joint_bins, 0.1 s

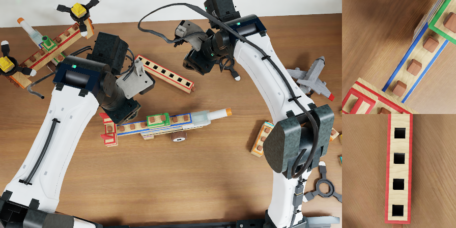R joints 17 121 115 -60 -19 -36, 468 -48 199, 28 43 -86, 84 -54 1, 58. L joints -19 93 93 -78 2 34, 309 134 237, 18 -11 -98, -79 -61 -7, 55. Camera 30 27 893, 36 -1 -93, -5 -100 -1

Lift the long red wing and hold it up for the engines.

131 135 121 143 129 131 153 128 128 128 128 128 128 148
